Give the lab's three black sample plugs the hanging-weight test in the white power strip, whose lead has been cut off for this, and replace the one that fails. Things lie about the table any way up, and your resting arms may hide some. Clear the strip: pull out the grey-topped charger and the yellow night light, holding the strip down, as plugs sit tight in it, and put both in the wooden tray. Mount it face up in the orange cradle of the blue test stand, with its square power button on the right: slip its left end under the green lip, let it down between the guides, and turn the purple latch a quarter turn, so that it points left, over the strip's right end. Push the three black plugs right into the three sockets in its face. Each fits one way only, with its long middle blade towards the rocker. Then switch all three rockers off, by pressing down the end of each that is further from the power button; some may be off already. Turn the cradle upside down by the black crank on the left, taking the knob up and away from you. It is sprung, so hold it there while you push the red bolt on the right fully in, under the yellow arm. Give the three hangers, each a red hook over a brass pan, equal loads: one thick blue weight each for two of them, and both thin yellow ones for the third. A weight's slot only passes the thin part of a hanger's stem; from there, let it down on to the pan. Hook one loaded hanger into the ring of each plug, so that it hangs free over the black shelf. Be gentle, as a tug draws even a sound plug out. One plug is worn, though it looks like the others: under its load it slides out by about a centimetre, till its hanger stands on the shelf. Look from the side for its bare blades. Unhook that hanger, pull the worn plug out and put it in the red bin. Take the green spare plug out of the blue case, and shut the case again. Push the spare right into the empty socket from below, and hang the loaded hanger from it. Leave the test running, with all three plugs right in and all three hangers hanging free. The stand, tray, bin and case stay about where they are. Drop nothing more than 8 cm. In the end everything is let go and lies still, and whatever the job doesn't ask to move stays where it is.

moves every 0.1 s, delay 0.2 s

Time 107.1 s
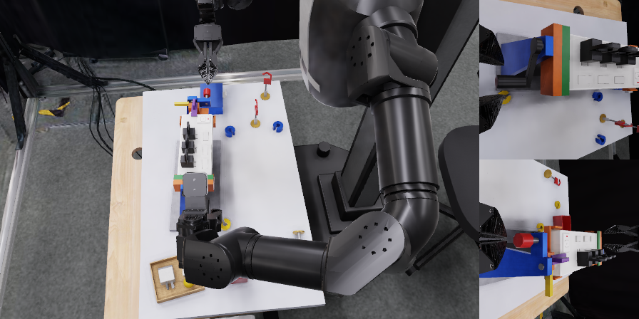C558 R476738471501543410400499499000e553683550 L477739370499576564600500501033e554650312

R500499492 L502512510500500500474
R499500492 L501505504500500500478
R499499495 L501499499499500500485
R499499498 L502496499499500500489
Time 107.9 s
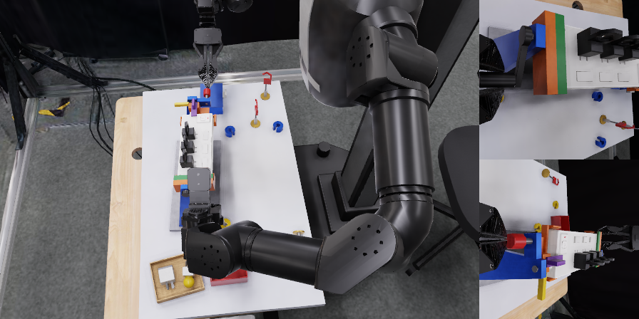C558 R476738467501543410400499499000e553683549 L479742375499576564600500501018e553652312

L500480499
L498480499
L496481499
L494481499
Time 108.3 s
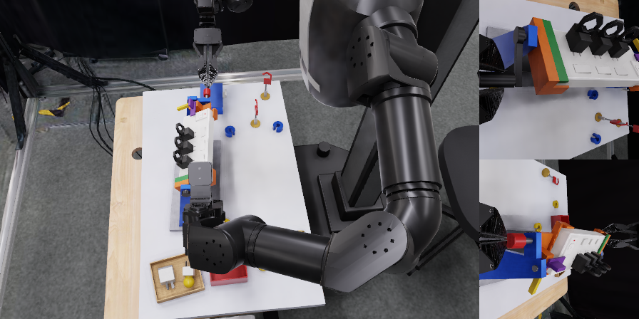C558 R476738467501543410400499499000e553683549 L480737375499577564600500501018e555649311

L492482499
L491482499
L489483499
L488483499
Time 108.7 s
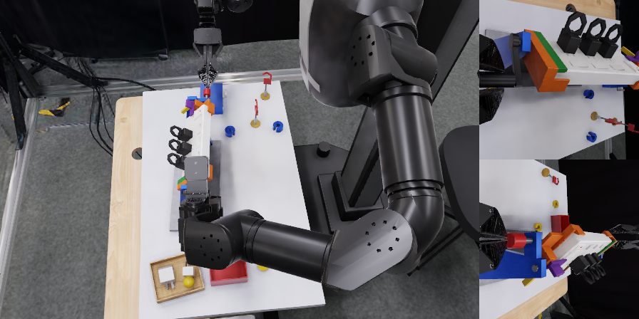C558 R476738467501543410400499499000e553683549 L478731375500577564600499501018e555647311

L487484499
L485484499
L484485499
L482486499
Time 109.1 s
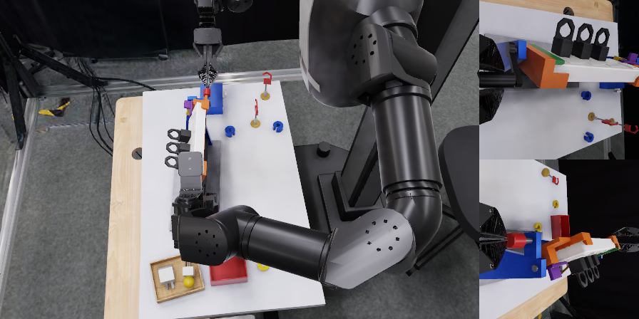C558 R476738467501543410400499499000e553683549 L476728375501577564600498501018e553647311

L480487499
L479488499
L477490499500500503490
L477492499500499503490
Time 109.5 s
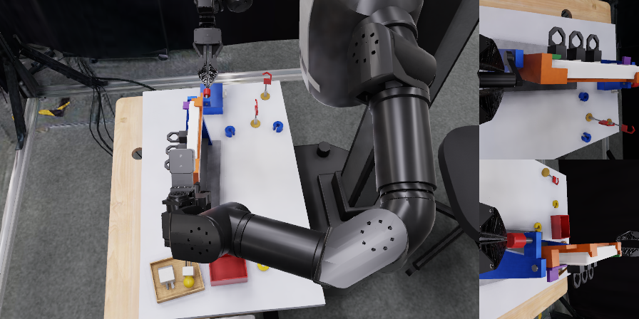C558 R476738467501543410400499499000e553683549 L473725375502577564600497500018e551648312

L477494499500499503490
L478497499500499503490
L478500499
L479502499
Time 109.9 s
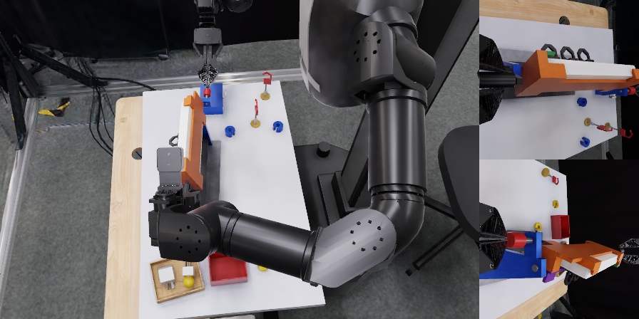C558 R476738467501543410400499499000e553683549 L467724375502576565600498499018e547651313

L480505500e488515509
L481507500e488515510
L482509500
L485510499
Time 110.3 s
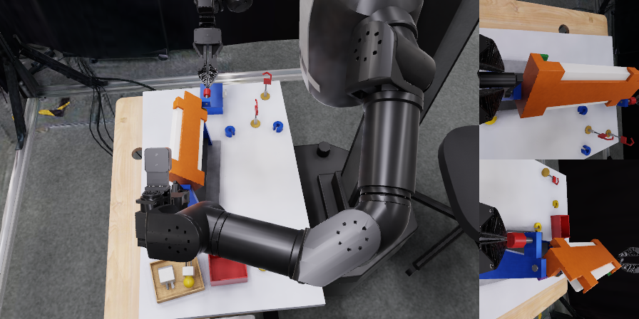C558 R476738467501543410400499499000e553683549 L461724375501576565600500499018e543655316

L490508499
L493507499
L494507499
L494508499
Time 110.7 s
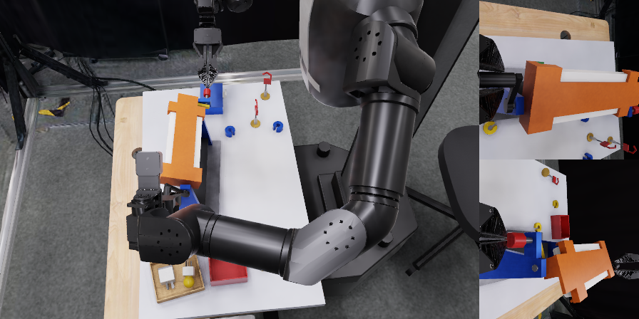C558 R476738467501543410400499499000e553683549 L456727375500576565600500500018e539659319

L496507499
L496507499
L496508499
L497507499
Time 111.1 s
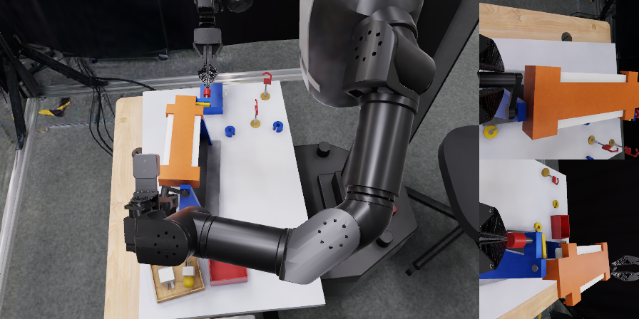C558 R476738467501543410400499499000e553683549 L454729375500576565600501500018e538660320

L499504499
L500502499
hold
hold
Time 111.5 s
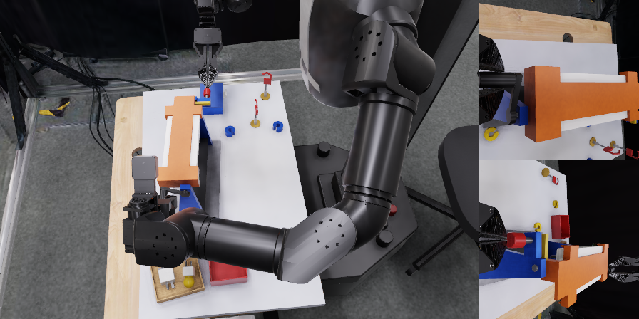C558 R476738467501543410400499499000e553684549 L453731375500576565600501500018e537661321

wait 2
R500500496
R500500491
R500501489
R500500491
R499500492
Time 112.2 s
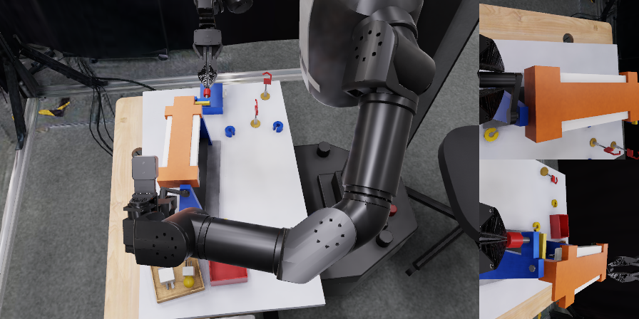C558 R476737465500543409400499499000e553684548 L453731375499576565600501500018e537661321

R499500492
R499500492
R500500492
R500500494
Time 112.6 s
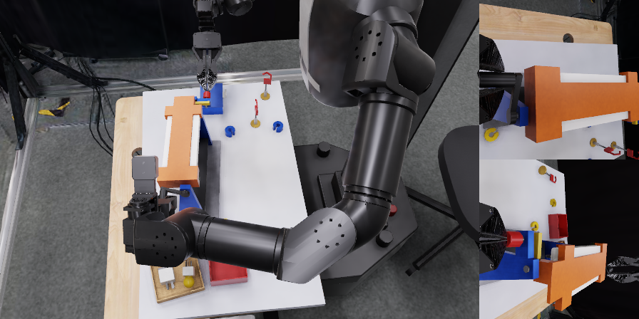C558 R475738463501543410400499499000e553685548 L453731375499576565600501500018e537661321

R500500497
R500500498
R500500498
R500500498
